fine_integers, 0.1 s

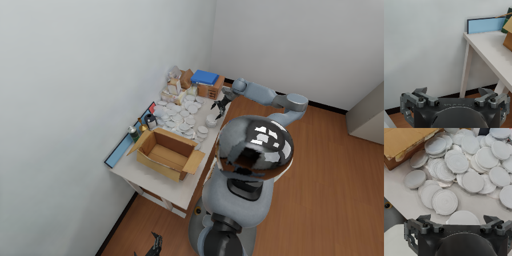R 256 -572 150, 43 31 -85, 63 -78 3, 103. L 306 318 113, 78 -23 -57, -28 -96 1, 103. Camera 78 240 1071, 24 -55 -80, -92 -40 0
25570,-57176,15038,-27099,-9734,-7882,10320,30570,31809,11281,26451,-3751,13722,10320

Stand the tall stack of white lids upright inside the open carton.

23523,-60408,12457,-27179,-10448,-6293,10320,30570,31809,11281,26451,-3751,13722,10320
